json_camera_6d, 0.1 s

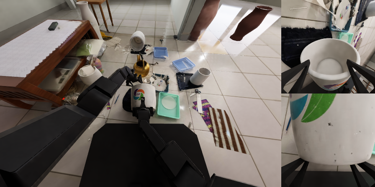R 15 132 623, -1 3 100, 100 0 1, 100. L -30 -82 702, 53 50 69, 84 -21 -49, 99. Base. Camera 772, 0 -50 -86
{"right": {"position": [0.015, 0.132, 0.623], "rotation": [-0.003, -1.000, 0.026, 1.000, -0.002, 0.005], "gripper": 0.100}, "left": {"position": [-0.030, -0.082, 0.702], "rotation": [0.098, -0.841, 0.532, 0.843, -0.214, -0.494], "gripper": 0.099}, "base": [0.000, 0.000, 0.000]}

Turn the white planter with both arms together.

{"right": {"position": [0.023, 0.126, 0.622], "rotation": [-0.061, -0.998, 0.012, 0.997, -0.061, 0.038], "gripper": 0.100}, "left": {"position": [-0.030, -0.082, 0.702], "rotation": [0.042, -0.842, 0.538, 0.849, -0.253, -0.463], "gripper": 0.100}, "base": [0.000, 0.000, 0.000]}
